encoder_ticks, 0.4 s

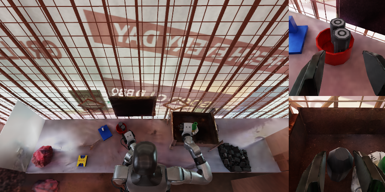R joints -11 -63 -10 -27 80 36 -26, 336 -249 164, 91 -1 -41, -1 -100 -1, 34. L joints -11 10 -22 -33 -25 34 68, 292 164 85, 81 48 -34, 51 -86 -1, 49. Camera -89 0 1191, 54 3 -84, 4 -100 -2
1922,1327,1939,1735,2958,2452,1749,34,1926,2164,1803,1676,1759,2430,2817,49

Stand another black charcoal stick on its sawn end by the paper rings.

1926,1330,1945,1735,2952,2455,1755,48,1926,2164,1803,1676,1759,2430,2817,50
